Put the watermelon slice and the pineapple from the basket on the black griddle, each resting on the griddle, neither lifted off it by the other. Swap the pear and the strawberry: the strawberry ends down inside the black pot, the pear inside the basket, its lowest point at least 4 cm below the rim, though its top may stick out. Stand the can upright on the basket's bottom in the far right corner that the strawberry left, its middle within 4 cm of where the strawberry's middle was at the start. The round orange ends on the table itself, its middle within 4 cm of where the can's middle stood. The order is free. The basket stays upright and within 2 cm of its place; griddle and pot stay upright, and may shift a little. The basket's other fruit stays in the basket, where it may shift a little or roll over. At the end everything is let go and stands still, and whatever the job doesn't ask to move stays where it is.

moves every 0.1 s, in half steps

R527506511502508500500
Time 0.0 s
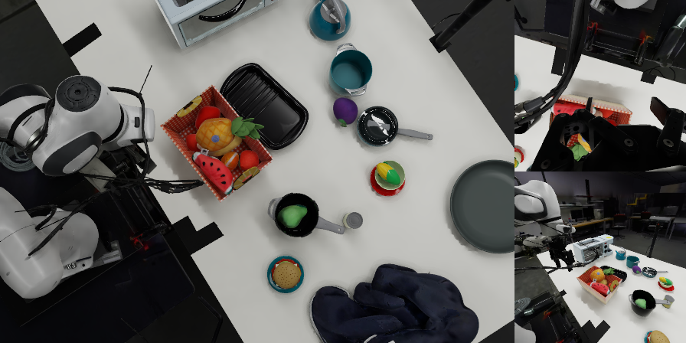C584 R430783292502599483426512566088e344683223

R555512522504518499500
R559514524506520499500
R578516528506524501500
R589518532506528501500
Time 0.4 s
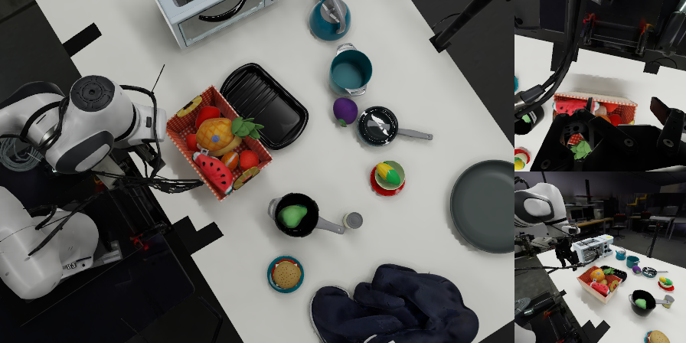C584 R435784295502599486430512571088e348680227

R599520539508530501500
R579516532504524501500
R581518532504526501500
R586518535506528501500
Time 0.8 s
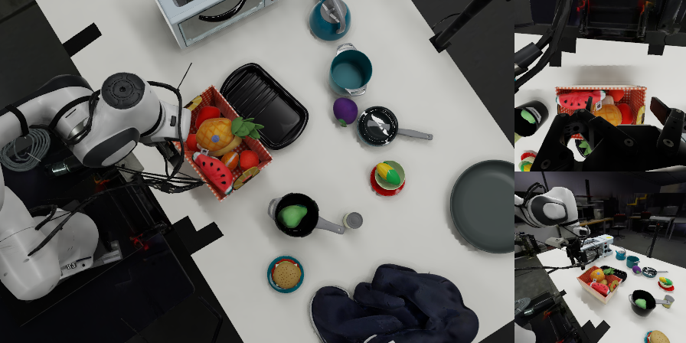C584 R447787300500599489440509580088e359676237

R597518539508530499500
R579514530506524501500
R581516534506526501500
R586518537508528501500
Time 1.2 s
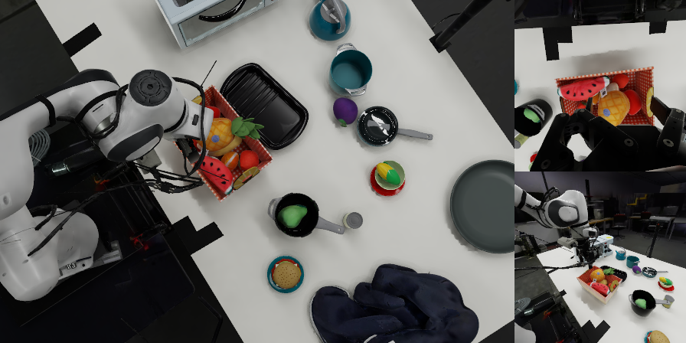C584 R458790304500600491450507586088e369675243

R597518541510532500500
R577516533508526501500
R575518531508524501500
R569516530508522501500
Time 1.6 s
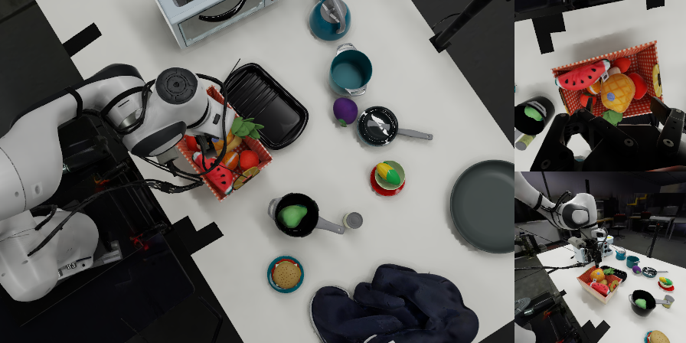C584 R468792308500600495460505592088e379675249

R565512531508522501500
R560510528506520501500
R553510523506518501500
R542508519506514501500
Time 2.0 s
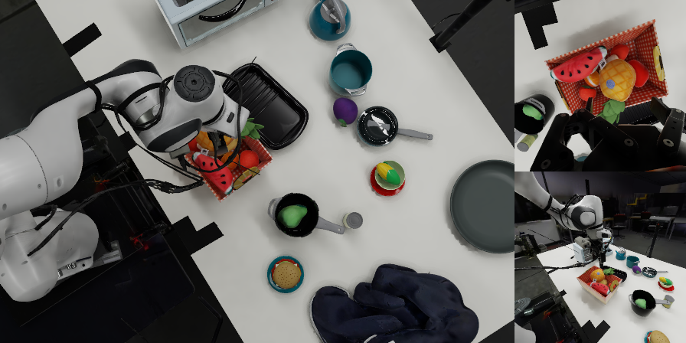C584 R475794311500600497467503594088e385675252

R535506516506512501500
R531504513504512501500
R531502513504512499500
R531502513504512499500
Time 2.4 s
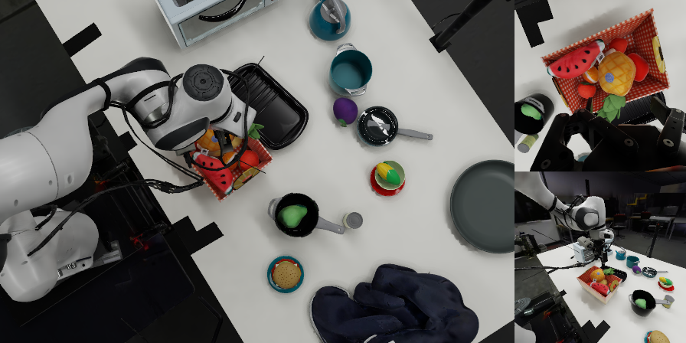C584 R478794312500600497471502596088e388676254

R531504513504510499500
R528504509504510501500
R522504508504508501500
R517502505504506501500
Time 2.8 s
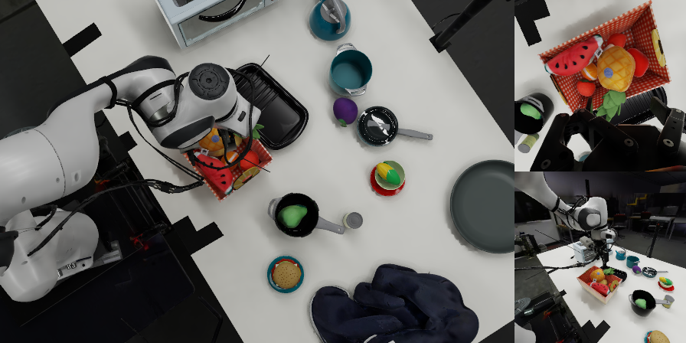C584 R480795313500600498473502596088e390676255

R513500504504506499500
R511498504504504499500
R511498504504504499500
R509498502
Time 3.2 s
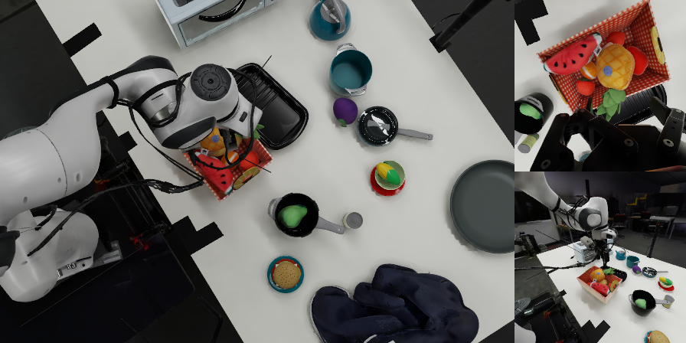C584 R481795313500600499474501597088e390677255

R506500501
hold
hold
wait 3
R492528499
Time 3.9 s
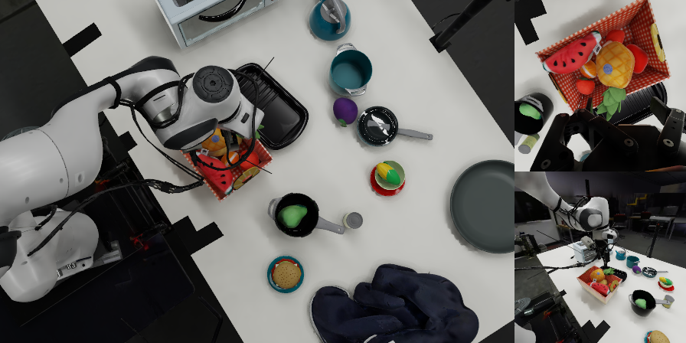C584 R482795314500600500475500597088e391677255

R484558499
R481558497
R475574495
R473576495
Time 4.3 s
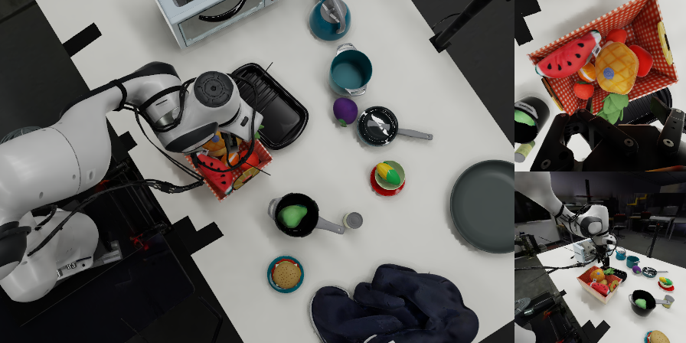C584 R481803313500600500475500597088e394678257

R475558496
R477558496
R479552498
R479548498
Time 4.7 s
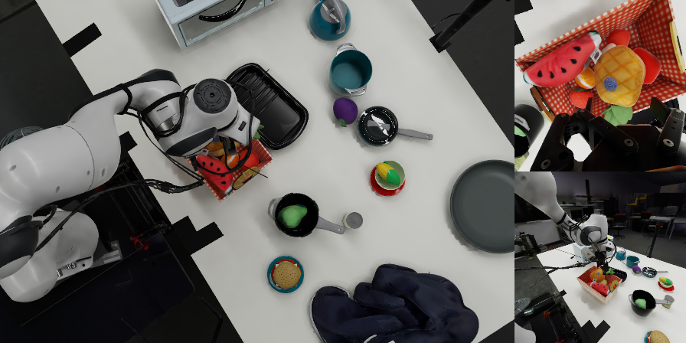C584 R480812313499600500475500597088e398679259

R481544497
R483538497
R484532499
R486526499
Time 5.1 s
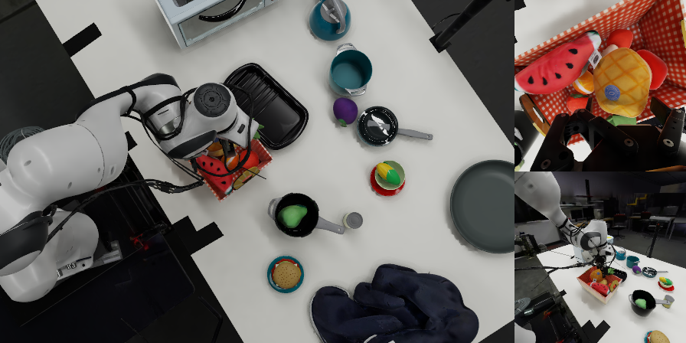C584 R479817313499600501475499597088e400680260

R486524499
R486522499
R486522499
R487520498
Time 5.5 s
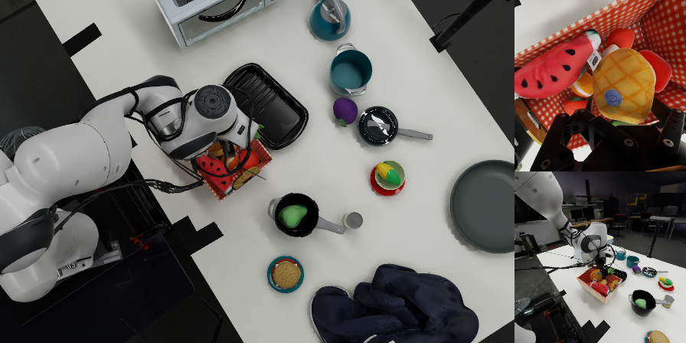C584 R479820313499600501475499597088e402681261

R487514498
R487508496
R487504496
R487502496
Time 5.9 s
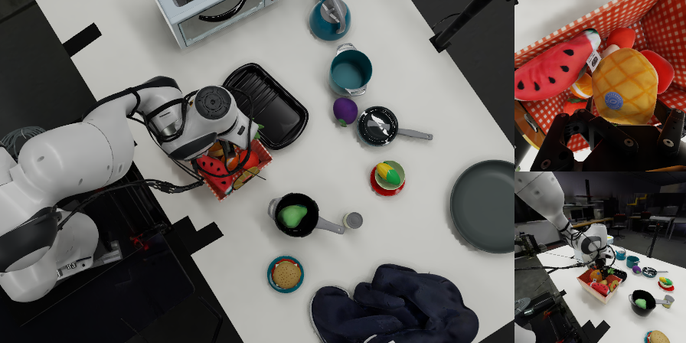C584 R479822313499600501475499597088e403682262

R487502496
R487502496
R487500498498496498460
R491498498498496498460
R495496497498498498460
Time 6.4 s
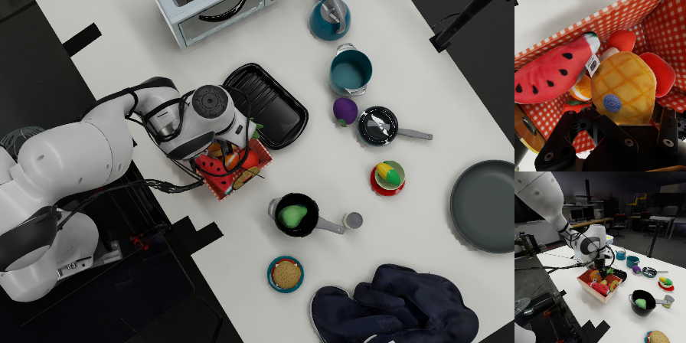C584 R477822313499600500474500597075e403682262

R497494496500500498460
R497496496500500500460
R497496496500500500460
R500498498500500500460
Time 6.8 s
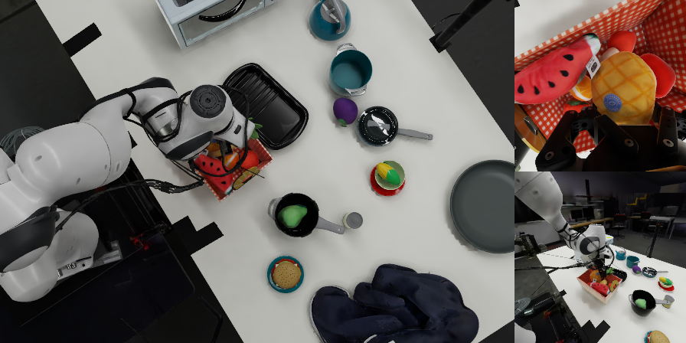C584 R477822313500600500474500597073e402681262

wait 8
R502478500
R502456500
R500430498
R498410498
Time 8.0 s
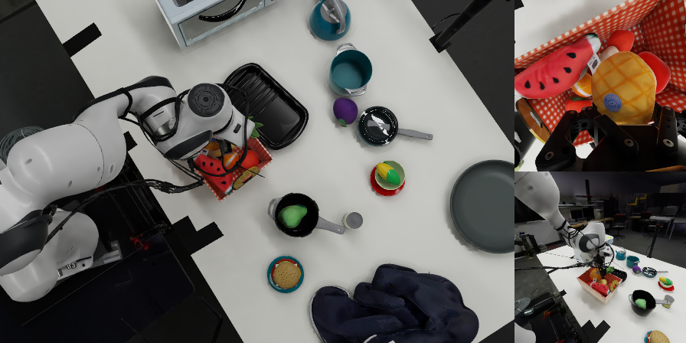C584 R477817313501600500474500597073e399680260

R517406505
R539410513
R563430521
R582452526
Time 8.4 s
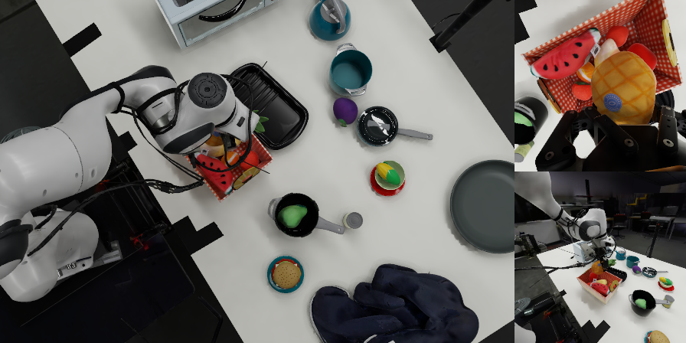C584 R481805314503600500475501597073e394678257

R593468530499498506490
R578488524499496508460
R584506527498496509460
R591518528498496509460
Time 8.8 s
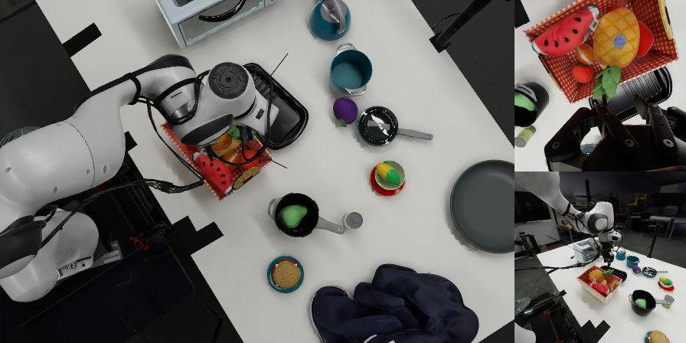C584 R492799317503600500476501597045e399680259

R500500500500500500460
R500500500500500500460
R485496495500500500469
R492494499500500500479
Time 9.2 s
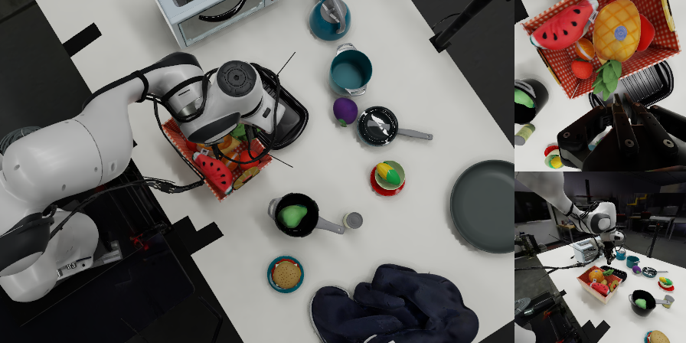C584 R494799318503600500477501597011e401681260

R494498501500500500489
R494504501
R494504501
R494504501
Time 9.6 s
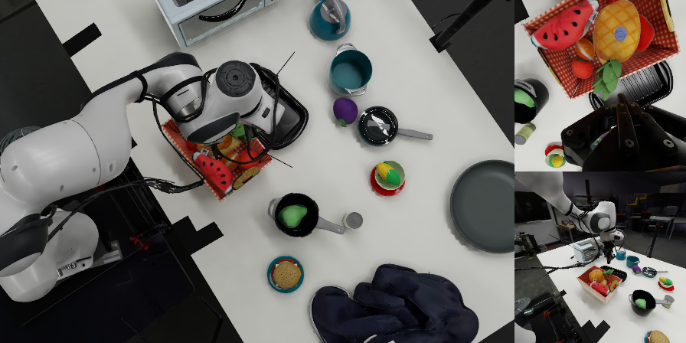C584 R494799317503600500477501597000e401680260

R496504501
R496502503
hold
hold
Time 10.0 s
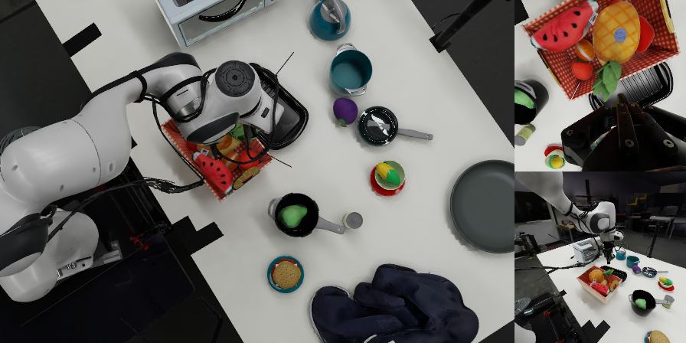C584 R494799318503600500477501597000e401680260

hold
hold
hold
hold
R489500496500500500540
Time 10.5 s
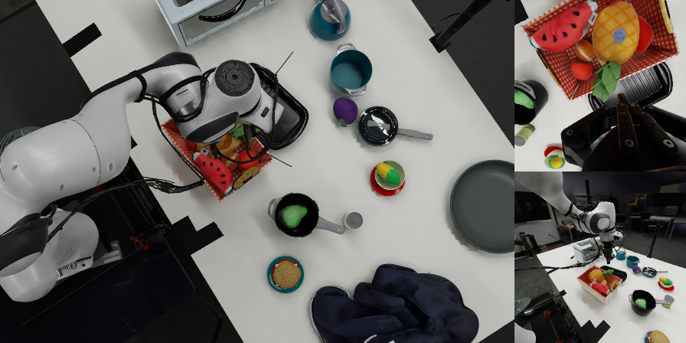C584 R493799318503600500477501597002e400680260

R474498491500502500540
R461496487500504502540
R452494484500506502540
R450492485500506502540
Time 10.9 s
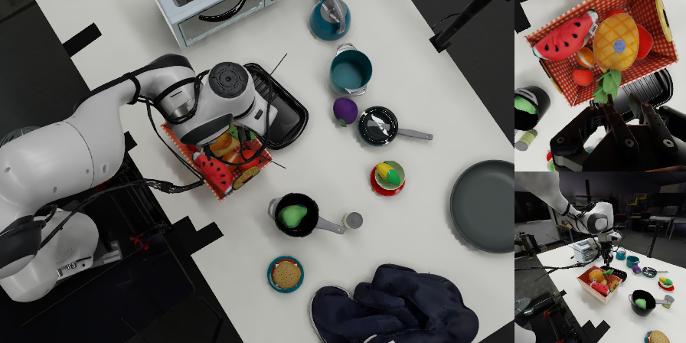C584 R489799316502600499478501598037e398679259

R448492485500506502540
R462494491502504502540
R464494490502504502537
R466494492502504502527
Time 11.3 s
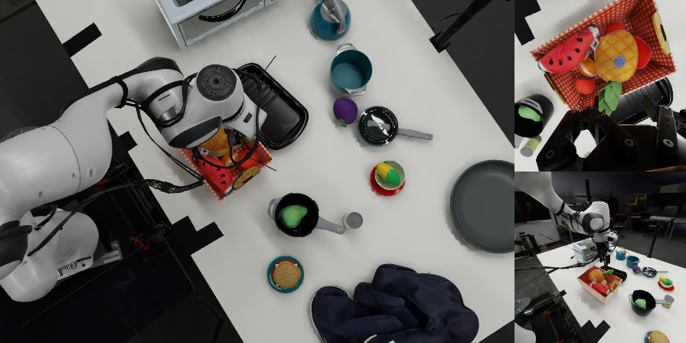C584 R484799314501600499480502598075e394678257

R468496494502504502518
R473496499502502502508
R475496498
R478494500504502501500
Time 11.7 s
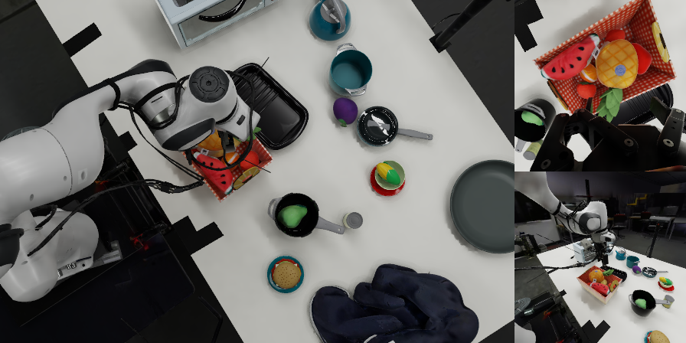C584 R481799313501600498481502598088e392677255

R477496498
R476494500504504501500
R480496502504504501500
R485496505
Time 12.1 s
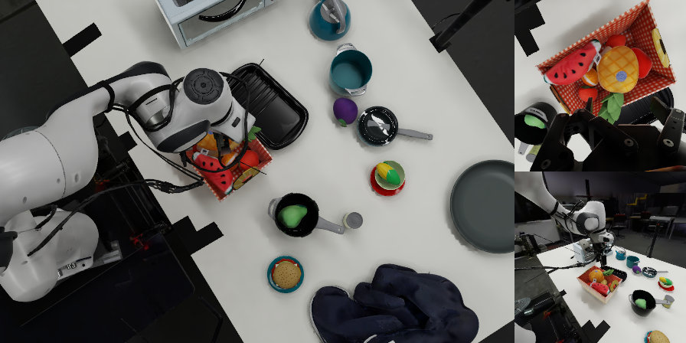C584 R478798312501600498482502598088e389676254

R491496508
R493496507
R496498509
R497498507
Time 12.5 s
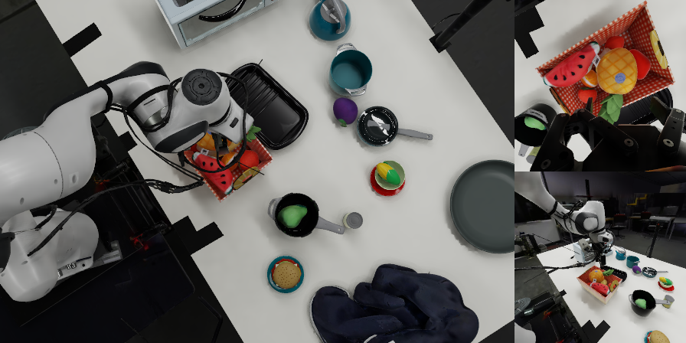C584 R477798312500600499483501598088e389676254

R499498506
hold
hold
hold
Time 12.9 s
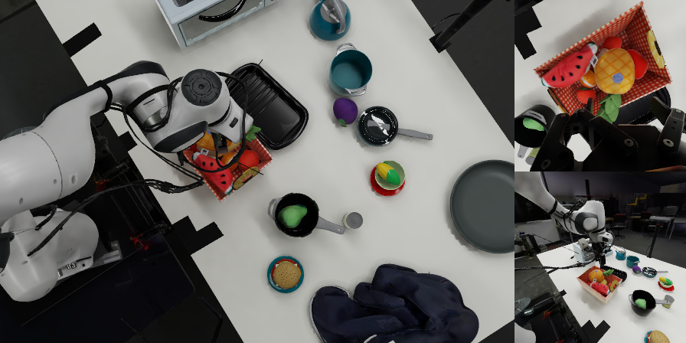C584 R477798313500600500484500599088e389676254

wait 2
R498530498500496500500
R498560498500494500500
R496582499500492502500
R496592499498492502500
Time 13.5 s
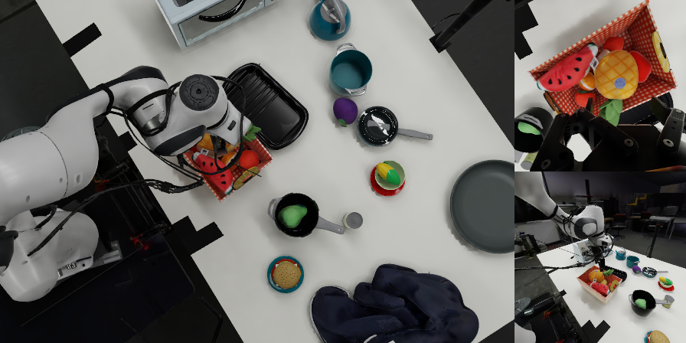C584 R476804312501600500482500598088e390677255

R500574502498494502500
R502564502
R503554504
R502544502
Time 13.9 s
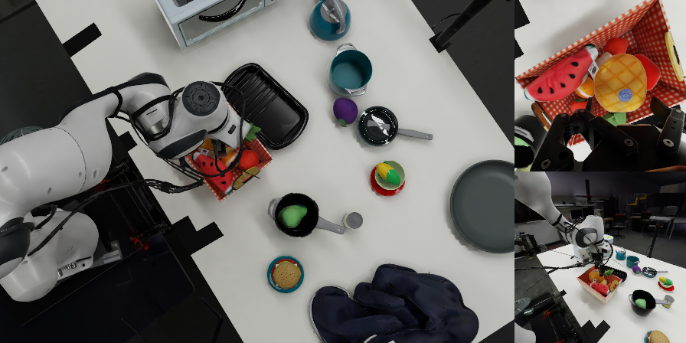C584 R475813312500600501481500598088e395678258

R502542502
R502538502
R504536501
R504530501
